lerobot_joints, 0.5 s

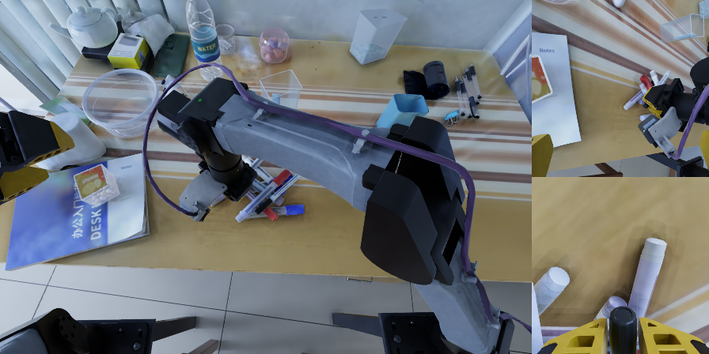R joints 54 137 120 -73 0 -85, 275 69 40, 1 0 -100, 66 75 1, 16. L joints 26 66 63 -69 43 0, 247 302 217, 50 -52 -70, 13 -75 65, 93. Camera 56 10 545, 43 -2 -90, -2 -100 1
{"right_j1.pos": 54.4, "right_j2.pos": 137.4, "right_j3.pos": 120.4, "right_j4.pos": -72.8, "right_j5.pos": 0.1, "right_j6.pos": -84.6, "right_grip.pos": 17, "left_j1.pos": 25.8, "left_j2.pos": 66.0, "left_j3.pos": 63.1, "left_j4.pos": -69.2, "left_j5.pos": 42.9, "left_j6.pos": -0.5, "left_grip.pos": 100}

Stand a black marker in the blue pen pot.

{"right_j1.pos": 43.3, "right_j2.pos": 119.4, "right_j3.pos": 109.7, "right_j4.pos": -66.1, "right_j5.pos": -8.7, "right_j6.pos": -80.8, "right_grip.pos": 0, "left_j1.pos": 25.8, "left_j2.pos": 66.0, "left_j3.pos": 63.1, "left_j4.pos": -69.2, "left_j5.pos": 42.9, "left_j6.pos": -0.5, "left_grip.pos": 100}
